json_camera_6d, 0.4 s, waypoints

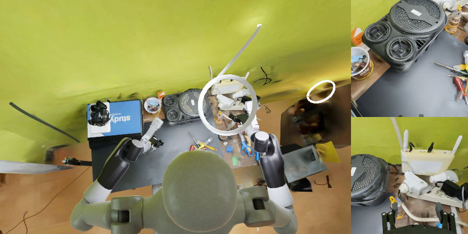R 334 -25 1226, -18 -55 81, 98 -20 8, 69. L -98 120 1253, 35 -12 93, 81 55 -23, 30. Camera 1360, -2 -34 -94
{"right": {"position": [0.334, -0.025, 1.226], "rotation": [-0.122, -0.808, -0.576, 0.976, -0.204, 0.080], "gripper": 0.069}, "left": {"position": [-0.098, 0.120, 1.253], "rotation": [0.478, -0.829, -0.291, 0.806, 0.545, -0.231], "gripper": 0.030}}

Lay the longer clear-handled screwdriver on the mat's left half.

{"right": {"position": [0.364, -0.027, 1.226], "rotation": [-0.123, -0.809, -0.574, 0.976, -0.203, 0.077], "gripper": 0.069}, "left": {"position": [-0.048, 0.136, 1.268], "rotation": [0.597, -0.771, -0.222, 0.729, 0.637, -0.249], "gripper": 0.030}}
